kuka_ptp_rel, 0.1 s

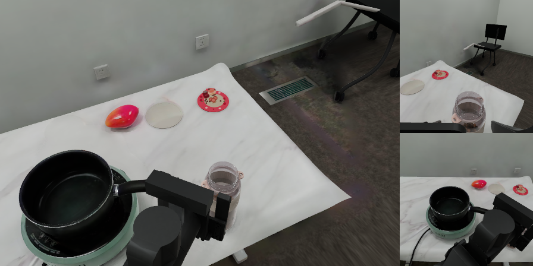R joints -71 23 31 -16 0 -1, 233 78 231, 94 32 -14, 32 -95 1, 73. Camera 1 -122 745, 49 45 -74, 67 -74 0

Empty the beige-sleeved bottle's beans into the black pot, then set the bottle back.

PTP_REL {A1 -0.15, A2 -0.04, A3 0.01, A4 -0.01, A5 -0.12, A6 -0.01}
